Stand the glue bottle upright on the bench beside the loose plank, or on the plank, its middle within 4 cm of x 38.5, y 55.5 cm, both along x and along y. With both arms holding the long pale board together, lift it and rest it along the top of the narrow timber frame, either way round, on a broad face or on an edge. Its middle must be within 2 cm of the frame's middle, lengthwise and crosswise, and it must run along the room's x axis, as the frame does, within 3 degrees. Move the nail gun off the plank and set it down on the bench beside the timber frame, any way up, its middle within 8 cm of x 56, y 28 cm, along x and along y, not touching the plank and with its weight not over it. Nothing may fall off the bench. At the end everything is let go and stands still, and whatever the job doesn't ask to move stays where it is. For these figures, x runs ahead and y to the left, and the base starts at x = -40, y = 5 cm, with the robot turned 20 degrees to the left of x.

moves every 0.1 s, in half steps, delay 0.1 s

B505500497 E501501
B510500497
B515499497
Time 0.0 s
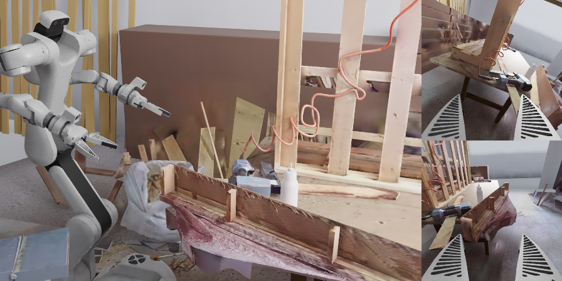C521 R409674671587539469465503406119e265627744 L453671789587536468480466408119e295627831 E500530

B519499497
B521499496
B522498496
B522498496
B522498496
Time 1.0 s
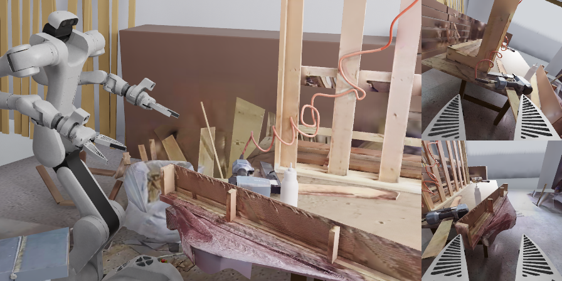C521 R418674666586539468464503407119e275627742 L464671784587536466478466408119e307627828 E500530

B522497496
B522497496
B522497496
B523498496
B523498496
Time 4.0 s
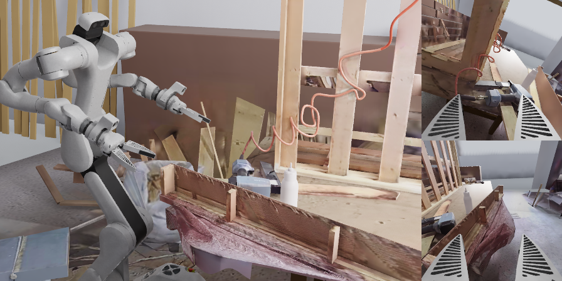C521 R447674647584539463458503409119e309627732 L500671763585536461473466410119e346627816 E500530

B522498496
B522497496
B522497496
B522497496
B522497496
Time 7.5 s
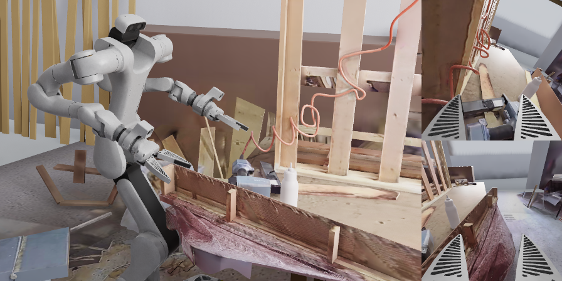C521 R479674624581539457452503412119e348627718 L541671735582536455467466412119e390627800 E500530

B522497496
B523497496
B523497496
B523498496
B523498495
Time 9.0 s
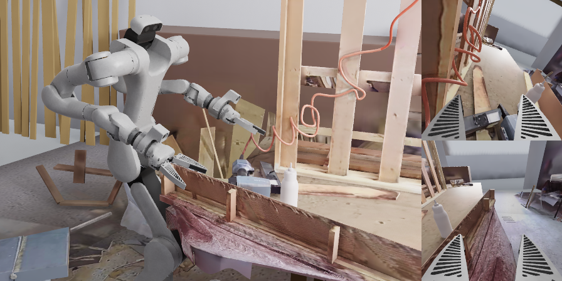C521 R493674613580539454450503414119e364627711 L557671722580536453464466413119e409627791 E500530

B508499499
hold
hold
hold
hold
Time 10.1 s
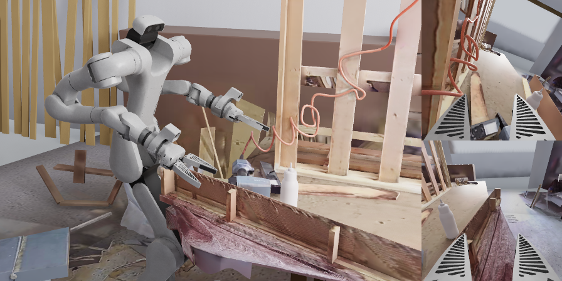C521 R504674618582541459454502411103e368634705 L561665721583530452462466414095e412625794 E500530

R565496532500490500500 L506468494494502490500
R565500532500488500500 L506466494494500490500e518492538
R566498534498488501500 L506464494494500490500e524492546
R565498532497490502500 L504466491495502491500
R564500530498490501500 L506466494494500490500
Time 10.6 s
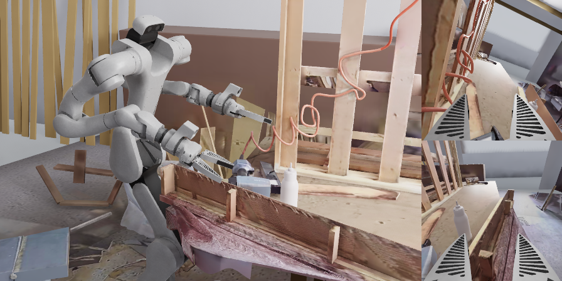C521 R520674627585541467463502407103e376648697 L562656719585519450458465416096e415624802 E500530

R566502531499490503500 L509464495494500490500
R564500530499490503500 L508466493494500490500e517504522
R565502529498490501500 L505478497496500493500e520500527
R565508529498492501500 L501492497
R563510529499492503500
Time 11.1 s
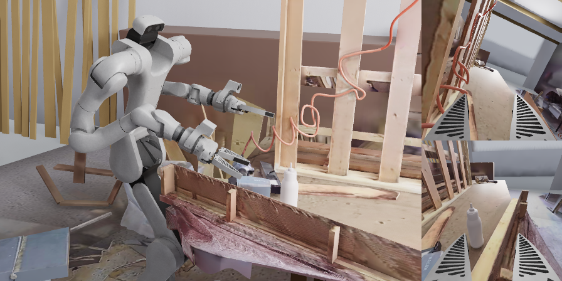C521 R536675636587542475472501404103e389660689 L564649718586511450456465417096e418624805 E500530

R563516526499492503500
R562522524499494503500
R556524521499496503500
R535514512 Le510498513
R528514509499498503500 Le511498515
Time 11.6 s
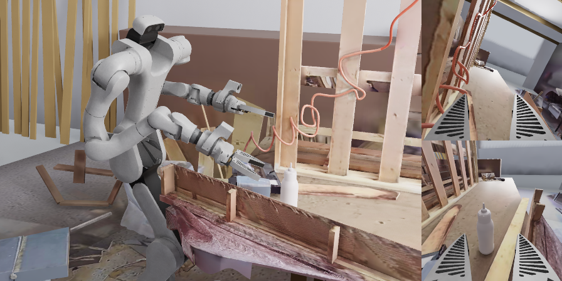C521 R550680642587544480477501403103e402665685 L564649718586511450456465417096e418624805 E500530

R529518511
R527518510500500504500
R521514509
R517510506
R515510505500498500500
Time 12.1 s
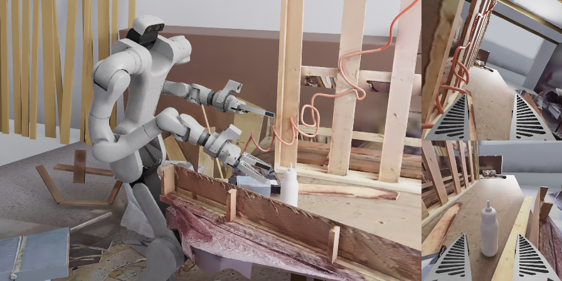C521 R555684645586546480478500403103e408667685 L564649718586511450456465417096e419624807 E500530

R514504504
R512504505
R512504505501498502500 Le510498513
R512504505e517500509 Le511498515
R511506507e513498511
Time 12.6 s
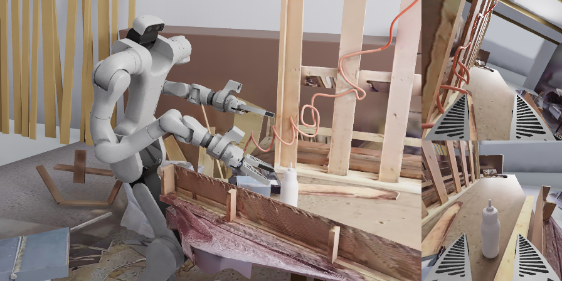C521 R558685645586546481478500402103e410667685 L564649719586511450456465417096e420624808 E500530

R507506508
R504500507
R504498502
R503498501
hold
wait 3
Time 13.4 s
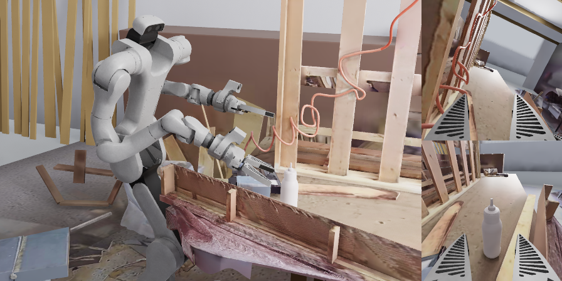C521 R559686646586547482479500402103e412667686 L564649718586511450456465417096e420623809 E500530

hold
R526514497
R549530493
R556532489498502501500
R544524484
R536516486
R529514486
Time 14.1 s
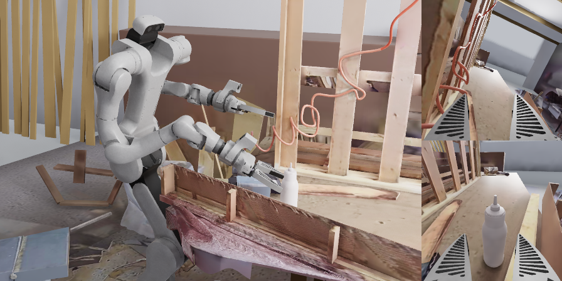C521 R569693645586547481479499402103e419667685 L564649718586511450456465417096e421623809 E500530

R524512486
R520510486
R516508488
R512506489
R509506488
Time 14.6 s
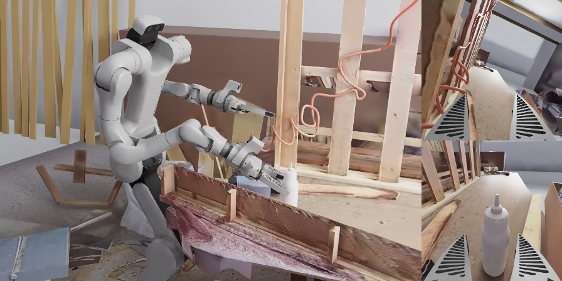C521 R575695644586547481479499402103e424668684 L564649718586511450456465417096e420623809 E500530

R509506488
R507506489
R507506489
R506504490
R502502492500500500460
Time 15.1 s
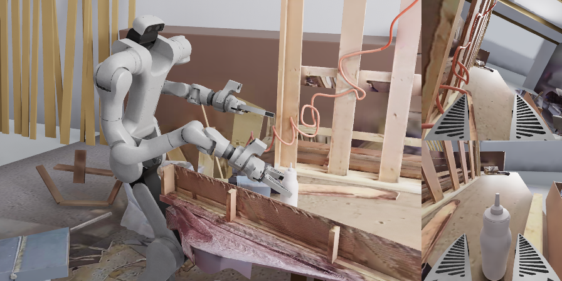C521 R577697644586547481479499402103e426668683 L564649718586511450456465417096e420623809 E500530

R499502491500500500460
R499502491500502500460
R499502494502502499460
R497504495502502499460
R497502495500500500460
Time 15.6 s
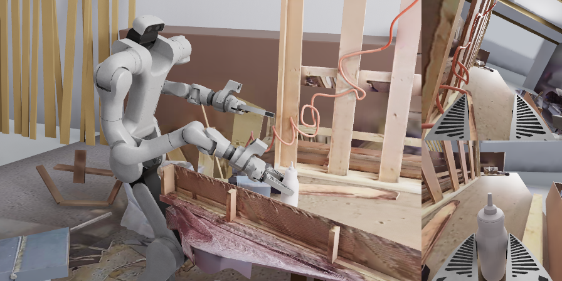C521 R578697643586547481479499402065e426668683 L564649718586511450456465417096e420623809 E500530

R498502497500500500460
R498502497
R498502497
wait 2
R502466503
R507430508
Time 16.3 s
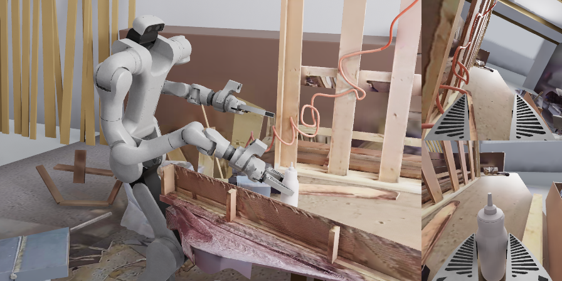C521 R577696643586547481479500402064e427668683 L564649718586511450456465417096e421623809 E500530

R528426532499492498490
R544440556500486496490
R540458553499486498490
R541472559499484498490
R547480565501482497490
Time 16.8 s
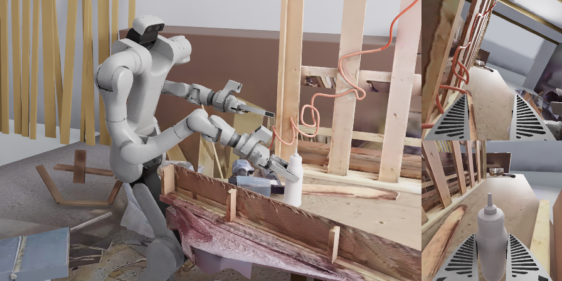C521 R583686650587548487485499401064e434667681 L564649718586511450456465417096e420623809 E500530

R547486570501480497490
R548482572501480497490
R549482573501480497490
R549482573500480496490
R544482576500480496490
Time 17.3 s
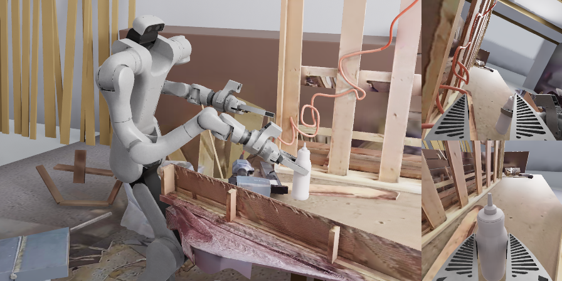C521 R593686665588548500501500400064e442666677 L564649718586511450456465417096e420623809 E500530

R540484578501480497490
R540484578501480497490e535492480
R528484553500486496490e522494483
R521488548498488497490
R522494566499486498490
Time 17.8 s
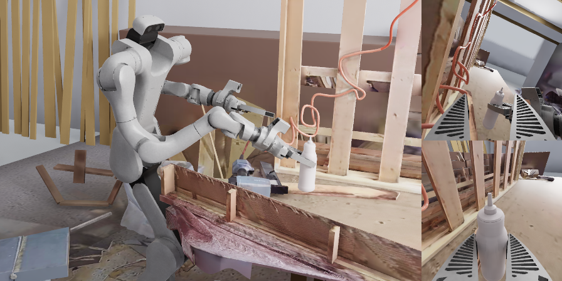C521 R601685680587548513515500401064e449664674 L564649718586511450456465417096e420623809 E500530

R526494584499482498490
R519488556500488496490
R514492557500488496490
R516498572501486497490
R516500588502484499490
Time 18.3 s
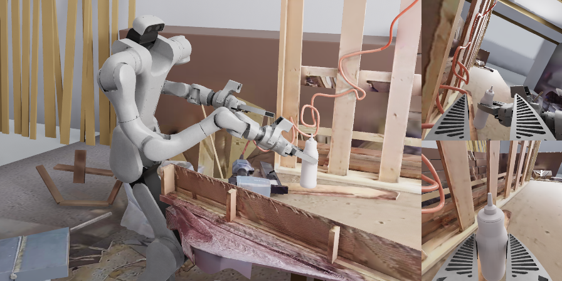C521 R604687693585548521524499403064e452663674 L564649718586511450456465417096e420623809 E500530

R512490558501488497490e516494491
R515494558501490497490e517494490
R522502561498490497490
R519504572501488497490
R518500568501490497490
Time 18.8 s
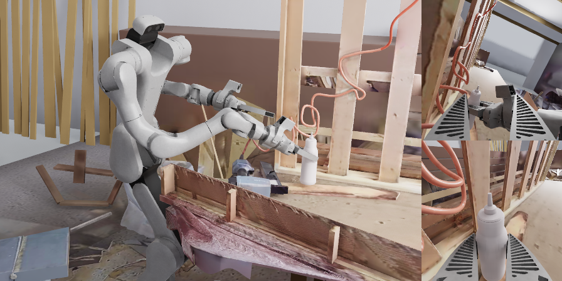C521 R608690708583548529533500406064e456661674 L564649718586511450456465417096e420623809 E500530

R515500563501490497490
R513498555501492497490
R513496546501492497490
R508492534501494497490e514496488
R506496522e508500482
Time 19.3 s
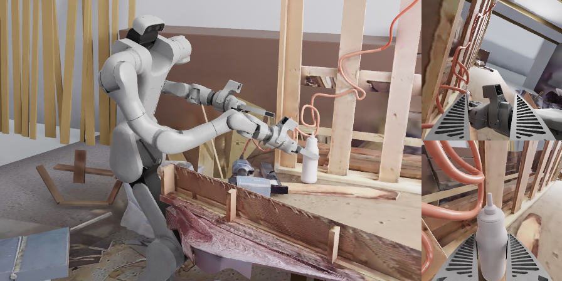C521 R610693719581548534538500408064e460658676 L564649718586511450456465417096e420623809 E500530

R506504510
R506508510
R503504517
R502502515
R502500515e504500486
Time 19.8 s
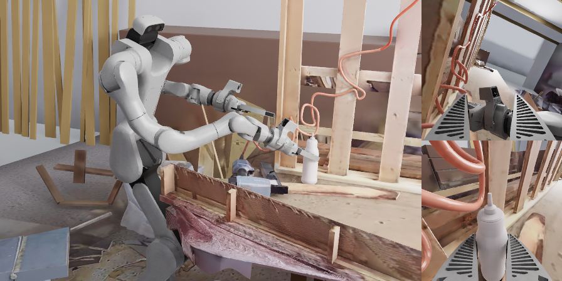C521 R611696720581548534539500408064e461658674 L564649718586511450456465417096e420623809 E500530

R502498515e504500484
R504498507
R502502503
R500502507
R500502507
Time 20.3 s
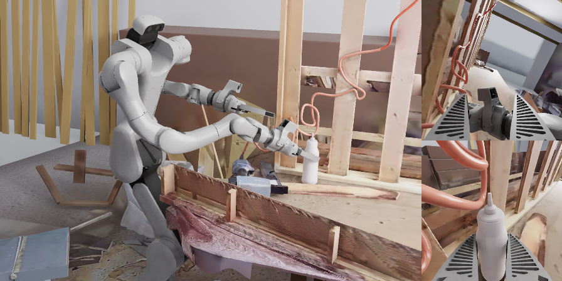C521 R612697721581547534539500408064e461658672 L564649718586511450456465417096e420623809 E500530

R498502508
R498502508
R498502508
R498502508
R497502506
R497502506
R497502506
R497502506500498500529
R497500506500498500529
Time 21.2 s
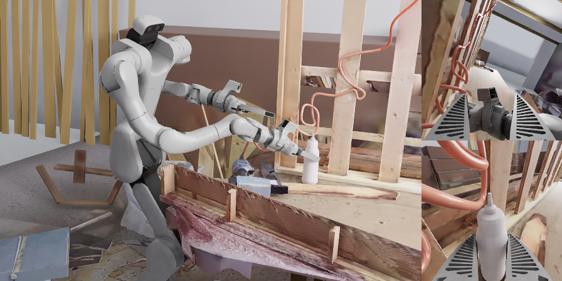C521 R612697721581547534539500408065e461658672 L564649718586511450456465417096e420623809 E500530

R498502504500498500525
hold
hold
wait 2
R473490490
R448484477
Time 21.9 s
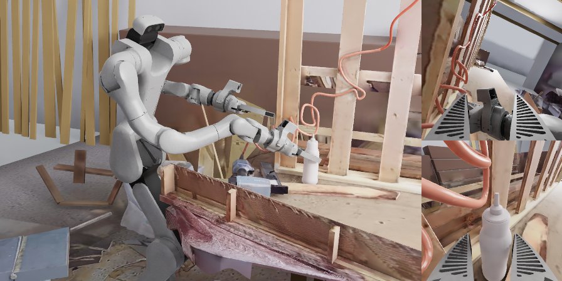C521 R611696721581546535540499408091e460659671 L564649718586511450456465417096e420623809 E500530

R448494477
R449496467
R446488458499504505500
R445488453499504505500
R463482443498506508500 Le509498511
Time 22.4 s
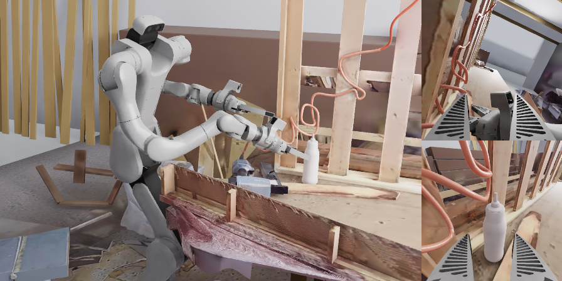C521 R598692716581547535540499408091e452664666 L564649718586511450456465417096e421623809 E500530

R478480430496508514500 Le510498513
R483474427496510514500
R493480456498506508500
R502480455498506508500 L505504485506506503500
R505474437496510514500 L511506471515512505500
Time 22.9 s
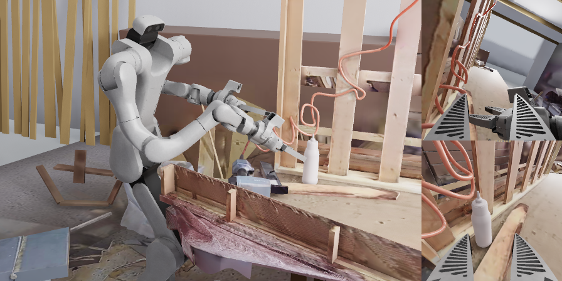C521 R593688703577556530535501407091e453664663 L564649718585512449456465417096e422624811 E500530

R507466424496510516500 L510502457517516506500
R505474453496506509500 L505498469511512503500
R510476437493508508500 L505498469511512503500e553526525
R506478430495510515500 L510504464515514505500e575540526
R512470401491514517500e568432394 L508500454518518503500
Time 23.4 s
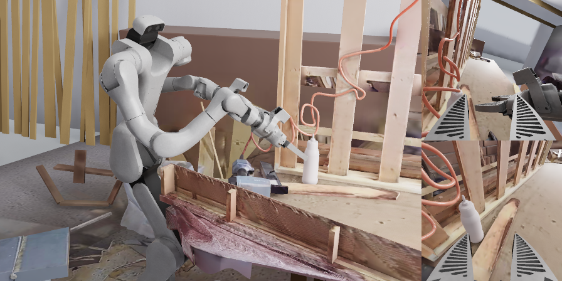C521 R593682693572564526531504405091e464657655 L567651712579523443449473418096e433631815 E500530

R513472414493512511500e550444418 L506496466512512500500
R514468411493512511500e547442434 L508496470512512500500
R514468411492512514500 L511502466516514504500
R511468415493512516500 L514498460518516503500e631560496
R510476441493508508500 L511490471512512500500e597528504
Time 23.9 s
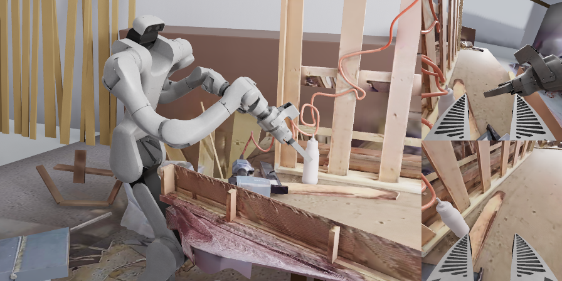C521 R594677676565574518522504403091e476644639 L568653704570535438441480422096e453643816 E500530

R509480439494510506500 L515496473513512499500
R502486436495514512500e519458466 L513504467518514503500
R507482420494516513500e522442450 L518498464520514502500
R511478436496512505500 L520490479514510496500e610458527
R510480434497516502508 L516496475515510498500e609424541
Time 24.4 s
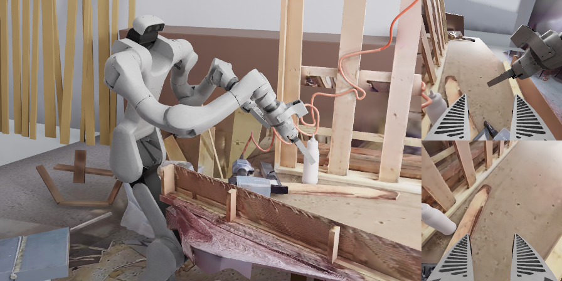C521 R595673661559580509513502401091e482632630 L570654696562545435433486427096e483648814 E500530

R504490431497520506508 L507510464519512505500
R512480405494526506505 L516506460521514504500
R515474429496518500500 L519494477512508497500e586414513
R513480435497520499500 L516500468516506500500e599378503
R507498431498526501500e489446453 L499522447523510508500
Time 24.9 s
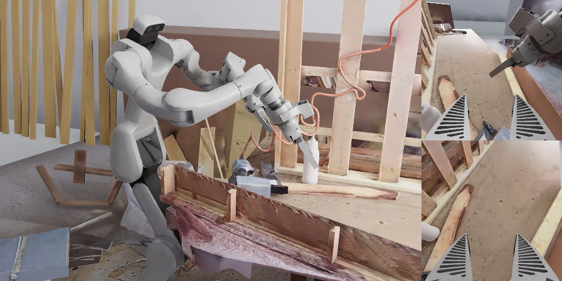C521 R595672648555584499498500400098e481620618 L570657687552556436427491433096e510629817 E500530

R512490429497524499500 L520504458522506501500
R513482439497522495500 L523492459515500498500e600394445
R505500449498522497500e486462469 L511498447514498501500e601372430
R507500448497524495500 L512494440514498501500e603358415
R510488464499516494500 L521484456512496497500e587350419
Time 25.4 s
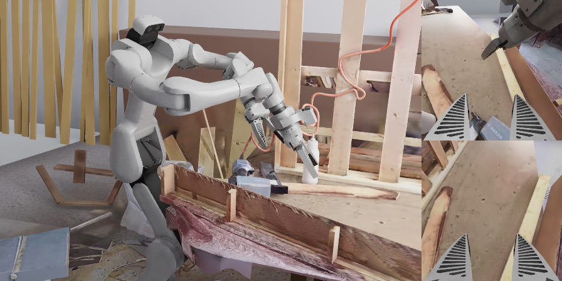C521 R596675633553584487478499403098e479611610 L565667675542570442423494437096e535604806 E500530

R505498472500516496500 L514492453514490501500e593314389
R501510465498520497500e495466484 L507502448515484503500e593268333
R506504458497522495500 L503514445520480502500e579238286
R511490471499514494500 L518514467521478497500e556250301
R506502474500514496500 L531530482528474493500e535260284
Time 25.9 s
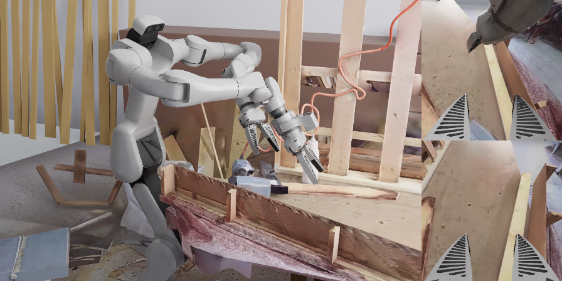C521 R597676625553582477462499407098e477605606 L555669660533575442422487439096e549588788 E500530

R501514465499520498500e503472498 L543540491531470489500e509276271
R503512461498522497500e507468500 L550542487530468485500e485310271
R511494475499514494500 L561516490521474481500e469358326
R508512477499514494500 L537512472511486487500e469430375
R502536467498520497500e508502509 L498530460505492497500
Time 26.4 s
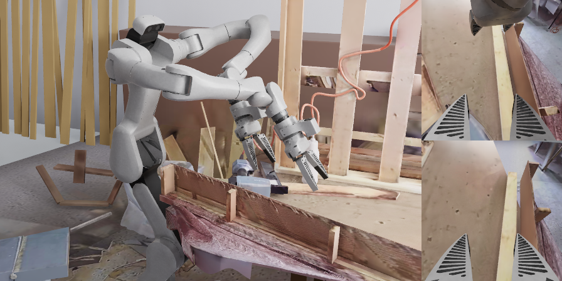C521 R597679617551580469449500414098e478601606 L555679654540583460432498427096e552561751 E500530

R496550461499522498500e511504512 L478552462505494504500
R506520478500512496500 L482542480505496504500
R503534489499506498500 L491550492e483504443
R498560489500506500500 L493564492503496501500e479510436
R495572491e508516514 L496560486
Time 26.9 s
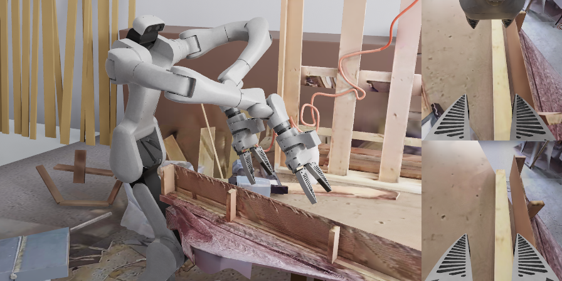C521 R597689610548579462438500422098e479603608 L551690647540585465434499425096e549562733 E500530

R497552495500502500500e509500511 L495546491
R504532500 L497542499
R505528501 L502540499e480504461
R498538501 L502538499e475496457
R498532501e508500509 L505520493
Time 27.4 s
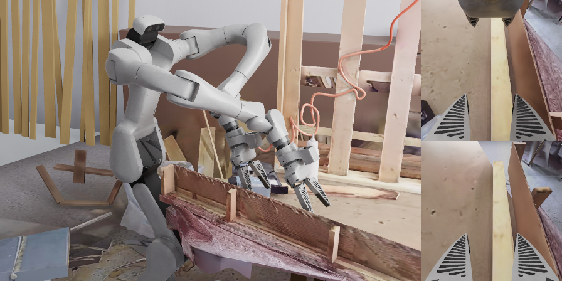C521 R596702608547579461436500423098e480606610 L550703646539585465435499424096e546567723 E500530

R498526501e509492508 L505518497
R506510503 L504520502e483496475
R506508503 L503516501e477490472
R501512502 L507506496
R498514501e508490507 L508506498
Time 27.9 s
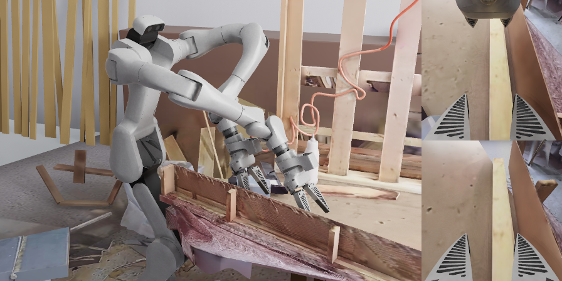C521 R596707608547579461437500423098e481607611 L549707645540585465435499424096e542567717 E500530

R498514501e509488508 L506510503
R506502503 L505512504e490500487
R505502504 L505510501e488496486
R501504502 L507502500
R499504503 L508498502
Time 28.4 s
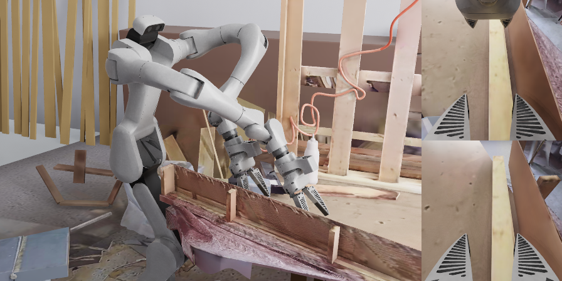C521 R596709607548579461437500423098e482606612 L549710645540585465435499424096e540567714 E500530

R499504503 L508498502
R499504503 L508498502
R499504503 L506500503
R499504503 L506500503
L504500502
hold
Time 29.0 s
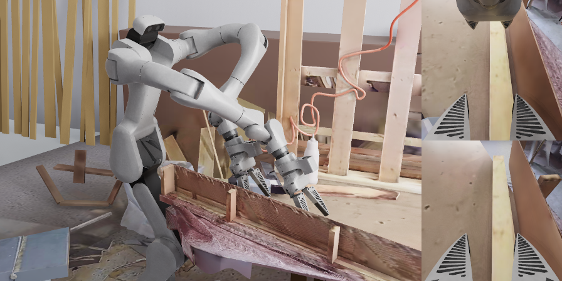C521 R596709608547579461437500423098e482606612 L550710645540585465435500424096e540568713 E500530

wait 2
R493522488498502501500 L492524491
R487542477 L486542483500498500500
R484546477499502498500 L479548484
R490524487 L485530495
R496522493 L493526500
